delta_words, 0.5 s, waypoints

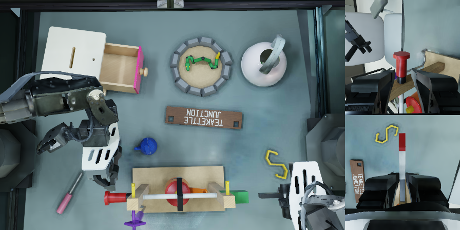R 230 652 -91, 0 100 1, 2 1 -100, 8. L -130 656 -65, 1 64 -77, -2 77 64, 23. Camera 858, 0 99 12, 100 0 0

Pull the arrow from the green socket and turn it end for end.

R left 20 up 4 near 1 tipleft 1 close 8 L right 0 open 1
